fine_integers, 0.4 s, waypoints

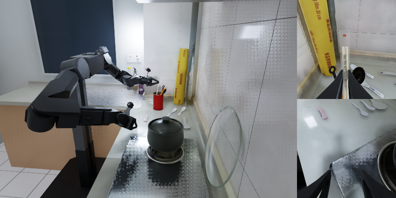R 318 -228 117, 37 67 -65, 88 -48 0, 50. L 425 301 234, 97 18 -14, 18 -98 0, 8. Camera 516 -1138 614, -11 93 -34, 99 11 0
31798,-22818,11674,-21670,-12875,-10061,4952,42499,30146,23442,-22719,-2006,-19813,779

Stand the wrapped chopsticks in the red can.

31800,-22843,11686,-21695,-12892,-10047,5006,41755,30139,19085,-22950,-2063,-19466,0
